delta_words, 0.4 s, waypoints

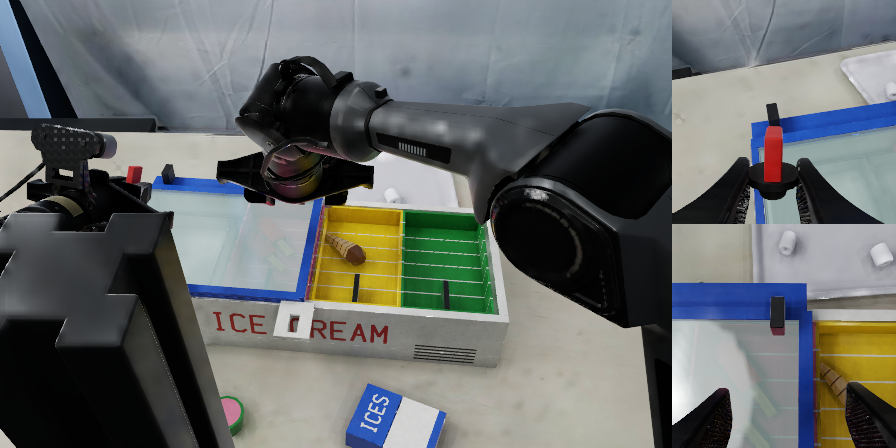R -42 439 545, 1 84 54, 100 2 -4, 59. L -246 447 566, 19 40 90, 96 10 -24, 25. Camera 592, 0 66 75, 100 0 0

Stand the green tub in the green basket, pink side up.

R right 95 down 6 near 143 tipnear 11 ccw 9 tipright 4 open 1 L right 0 close 10
